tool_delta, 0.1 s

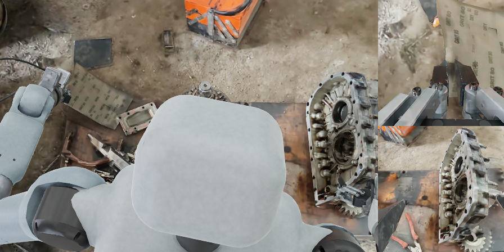R 421 1118 346, -1 61 79, 100 -3 3, 101. L -397 1347 698, 2 83 56, 91 22 -36, 8. Camera 1468, 0 92 39, 100 0 0

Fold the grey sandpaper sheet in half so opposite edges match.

L514486488503501501492
